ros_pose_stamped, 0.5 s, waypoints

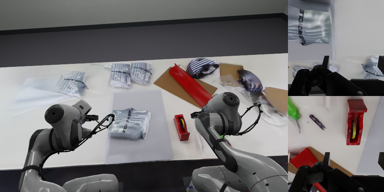R 349 -322 321, 34 1 -94, -5 100 0, 89. L 350 361 384, 46 3 -89, 1 100 3, 89. Camera -113 36 1123, 64 -2 -77, -7 -100 -3
right_pose: {position: {x: 0.3491, y: -0.3223, z: 0.3205}, orientation: {x: -0.026, y: 0.985, z: 0.003, w: 0.171}}
right_gripper: {position: 0.0888}
left_pose: {position: {x: 0.3500, y: 0.3607, z: 0.3844}, orientation: {x: 0.007, y: 0.971, z: 0.015, w: 0.238}}
left_gripper: {position: 0.0888}

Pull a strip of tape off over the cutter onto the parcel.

right_pose: {position: {x: 0.3729, y: -0.2785, z: 0.1617}, orientation: {x: -0.034, y: 0.997, z: 0.005, w: 0.062}}
